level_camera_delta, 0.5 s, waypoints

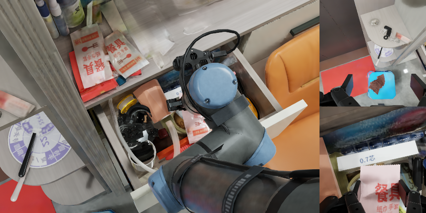R 88 796 356, -1 95 32, 98 -5 20, 60. L -409 247 10, -11 86 49, 98 2 17, 88. Camera 891, 0 92 40, 100 0 0

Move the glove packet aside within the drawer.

R499481495497498500460
